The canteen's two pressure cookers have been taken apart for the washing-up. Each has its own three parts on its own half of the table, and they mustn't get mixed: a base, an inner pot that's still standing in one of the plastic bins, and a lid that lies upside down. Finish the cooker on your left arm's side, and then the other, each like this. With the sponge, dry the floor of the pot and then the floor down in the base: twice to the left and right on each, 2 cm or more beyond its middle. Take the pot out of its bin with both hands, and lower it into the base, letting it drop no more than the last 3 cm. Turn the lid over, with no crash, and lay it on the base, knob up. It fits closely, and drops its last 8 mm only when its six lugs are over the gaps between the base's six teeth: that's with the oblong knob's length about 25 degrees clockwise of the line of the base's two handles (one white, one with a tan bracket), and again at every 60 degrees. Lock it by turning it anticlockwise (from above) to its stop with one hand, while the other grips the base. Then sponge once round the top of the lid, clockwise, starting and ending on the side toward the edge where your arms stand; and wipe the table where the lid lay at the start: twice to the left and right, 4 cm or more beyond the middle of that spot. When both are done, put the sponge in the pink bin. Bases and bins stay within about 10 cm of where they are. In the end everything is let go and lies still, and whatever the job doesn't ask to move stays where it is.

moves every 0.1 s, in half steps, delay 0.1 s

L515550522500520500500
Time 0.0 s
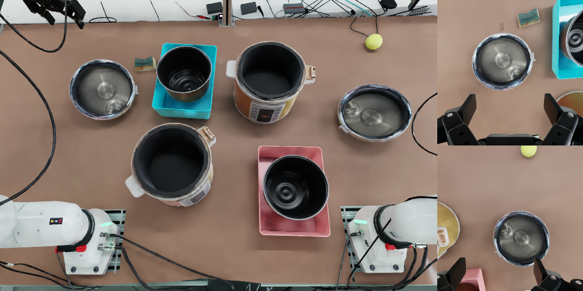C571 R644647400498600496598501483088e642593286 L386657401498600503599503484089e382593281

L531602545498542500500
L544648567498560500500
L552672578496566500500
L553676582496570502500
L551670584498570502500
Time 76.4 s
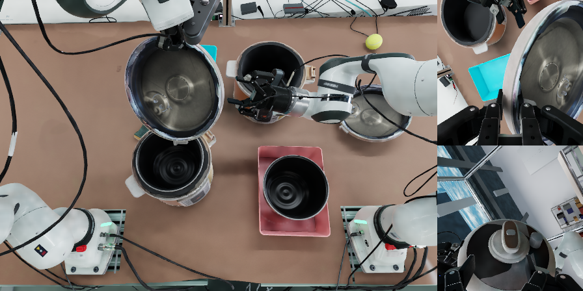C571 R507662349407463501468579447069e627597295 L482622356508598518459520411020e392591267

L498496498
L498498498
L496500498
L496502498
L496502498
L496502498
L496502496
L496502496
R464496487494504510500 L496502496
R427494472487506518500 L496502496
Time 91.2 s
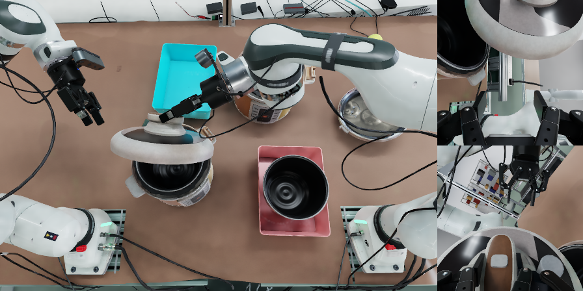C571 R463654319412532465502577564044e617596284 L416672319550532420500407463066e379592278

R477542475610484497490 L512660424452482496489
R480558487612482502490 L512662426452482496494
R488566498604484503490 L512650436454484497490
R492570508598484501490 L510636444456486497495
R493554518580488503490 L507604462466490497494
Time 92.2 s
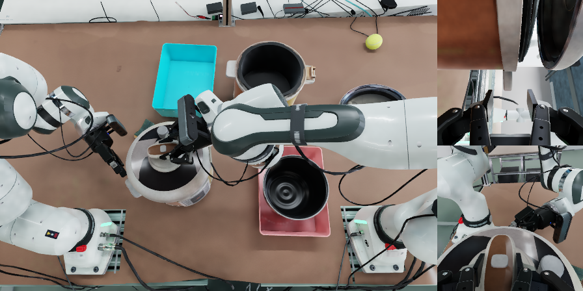C571 R459675307417554484487509599044e611597280 L420711299562500422500400500049e386604305

R493470536522504505490 L497500516
R493468536522504505490 L498500514
R493470530518502505490 L498500512
R493476520512500502490 L498500508
R498486512506500500490 L498500504
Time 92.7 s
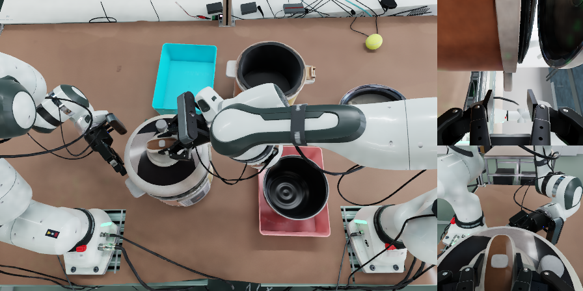C571 R458672311416553489488501599044e611597280 L420711300563501422500400499049e386605305

R502496506
R504502500
R504504498
R504504498
R504504498
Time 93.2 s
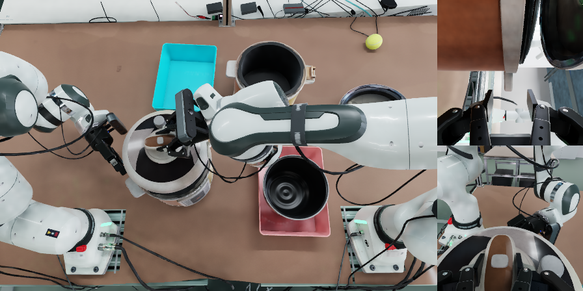C571 R457671312416553490488499599044e611597280 L420711301563499422500400501049e386605306

R504504498
R504504498
R504504498
R504502498
R504502500
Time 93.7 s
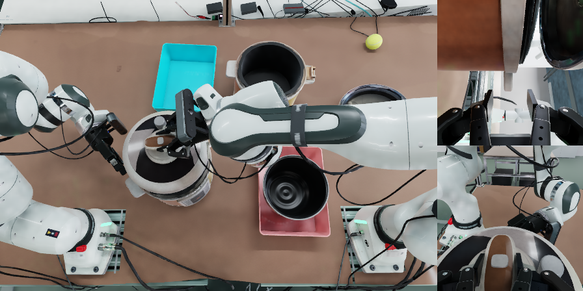C571 R457671312416553490488500599044e611597280 L420711301563499422500400501049e386606306

hold
hold
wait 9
R500514498500498500490 L511498484502498500500
R498530498 L521498469502496500500
R498544496500494500490 L534498453502494500500
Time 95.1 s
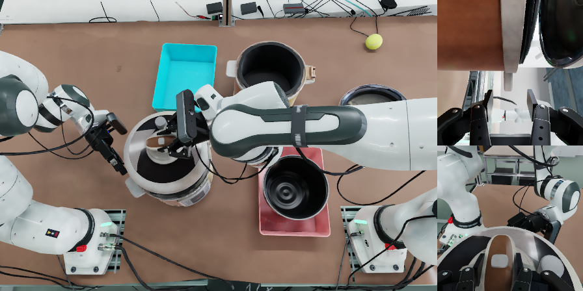C571 R458672312416554490488500599044e611597280 L420711300563499422500400501049e386605306

R494552496500494502490 L544500441502490500500
R490558498498494502490 L550502444504492500500
R484560499498492504490 L550502448506492500500
R480552499498494504490 L541502459508494500500
R480540501496496504490 L533502469508496502500
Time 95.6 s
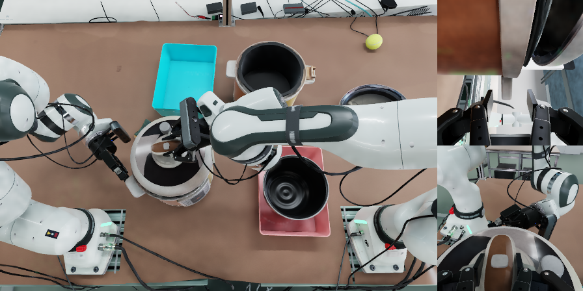C571 R460681311418555488485499599044e610598281 L425710292564497423499400503049e387603303

R478530501496498506490 L523502479508496502500
R476520499496498506490 L516502489506496502500
R476518499498498506490 L514504492506496502500
R476522499496498506490 L514506494506496502500
R476528499496498506490 L514506494504496502500
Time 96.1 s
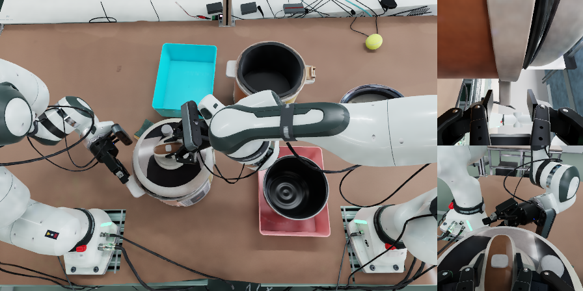C571 R460684311418556487484499599044e609599283 L427710290564498423500400502049e387602301

R476532499496498506490 L512502492
R476532499 L510500494502498500460
R476530499 L506500496502498500460
R478528497 L502500500502498500460
R478526497 L500500500500500500469
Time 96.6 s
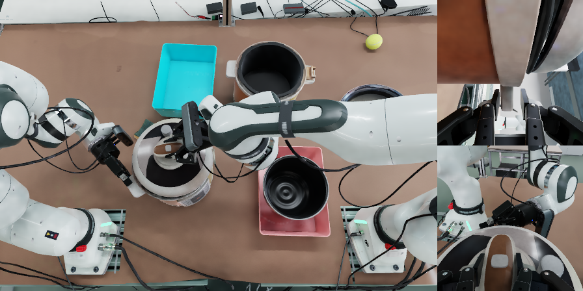C571 R460685311417555487484499599044e608599284 L428712289566501425501400499016e387601299

R480526497 L500492500498500498484
R480526497 L498490502498500498484
R480524497 L498490502498500498484
R484520499 L498490502
R490510502 L498490502
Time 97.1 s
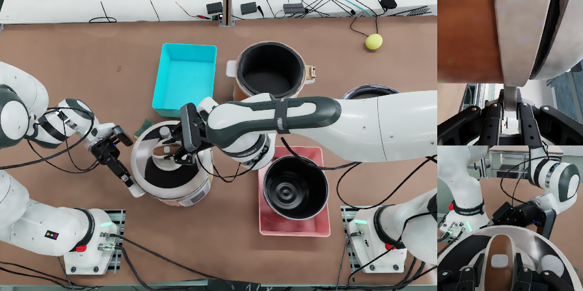C571 R458688311417553486483500599044e606601285 L428712289566501425501400499017e387601299

R498506502 L498490502
R504504502 L498490502
R504504502 L498490502
R504504502 L498490502
R504504502 L498490502
R504504502 L498490502
R504504502 L498490502
R504504502 L498490502
R504504502 L498490502
R504504502 L498490502
R504504502 L498490502
R504504502 L498490502
R504504502 L498490502
R504504502 L498490502
R504504502 L498490502
R502506502500498498490 L498494500
R498508502500494500490 L498498500500500500490
R498508502500488500490
R498508502500480500490
R498508500500472500490
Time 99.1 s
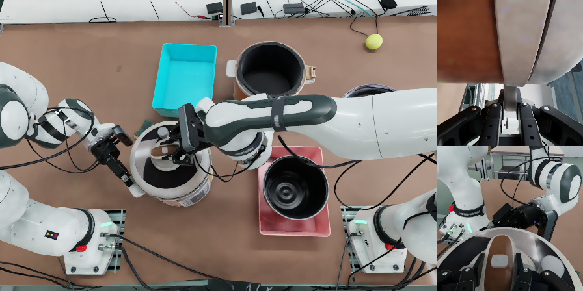C571 R457688311416552484481501598044e606602287 L428712289566501425501400499017e387601299

R498508498502468498490
R498508500502468498490
R496510500504468498490
R498510500504466498490
R498510500504462498490
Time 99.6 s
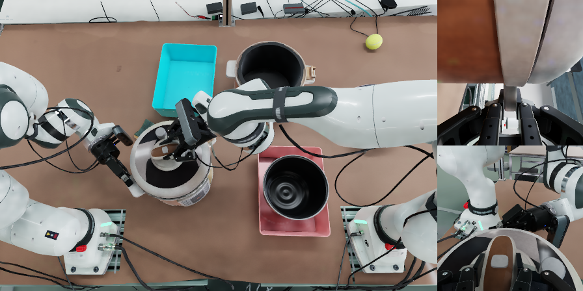C571 R457688310420552470465501594044e606603290 L428712290566501425501400499017e387601299

R498510498504458498490
R498510498504456498490
R498510498504456498490
R498510498504454498490
R498508498504456498490
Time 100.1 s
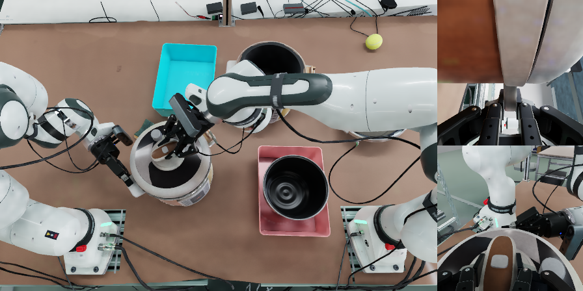C571 R457688310429552452444501583044e604607296 L428712290566501425501400499017e387601299

R500508498504458498490
R498506496504462498490
R500504496504466498490
R502504498504472498490
R504504498506474500490
